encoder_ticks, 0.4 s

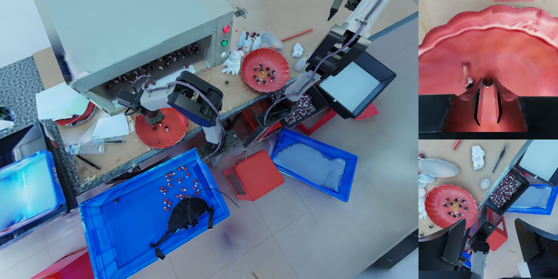R joints -65 85 110 -87 -6 -10, 127 -416 316, 28 -38 -88, -80 -60 0, 87. L joints 40 98 58 -35 12 40, 250 364 32, 32 0 -95, -2 -100 -1, 17. Camera -130 302 798, 22 -13 -97, -50 -86 0
1309,3017,3301,1053,1985,1931,87,2504,3162,2703,1647,2181,2502,17

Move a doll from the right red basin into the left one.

1309,3017,3301,1053,1985,1931,87,2505,3156,2699,1648,2191,2499,2
